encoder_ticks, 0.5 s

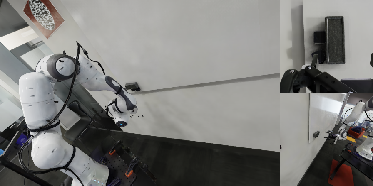R joints 1 32 14 -142 149 99 -92, 537 288 353, 72 70 0, 3 -3 100, 84. Camera 192 -661 829, 36 81 -47, 66 -57 -48
2059,2414,2205,430,3739,3177,1005,84

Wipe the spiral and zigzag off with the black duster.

2050,2412,2213,426,3736,3168,998,84
